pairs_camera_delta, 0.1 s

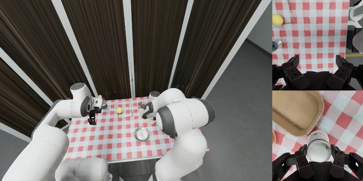R 146 242 1098, 3 66 75, 57 60 -56, 56. L -288 200 857, 5 68 73, 5 73 -68, 85. Camera 1066, -3 -66 -75

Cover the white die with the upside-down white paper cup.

R: position x=+0 y=+7 z=+9 rotation rx=+0.0 ry=+0.0 rz=+0.1
